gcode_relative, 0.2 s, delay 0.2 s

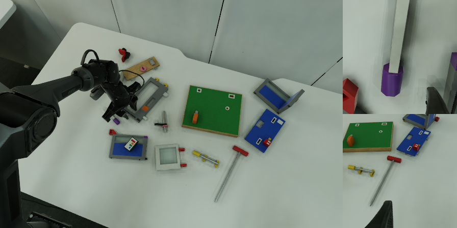R 114 -284 281, 84 14 -53, 15 -99 -3, 100. L 421 243 20, -5 -17 -98, 94 -33 0, 36. Camera 164 -1 733, 38 13 -92, 31 -95 0

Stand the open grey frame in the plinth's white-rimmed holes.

T2 G91 G1 X0.0 Y0.0 Z0.0 A0.0 B0.0 C-0.3 S0.0
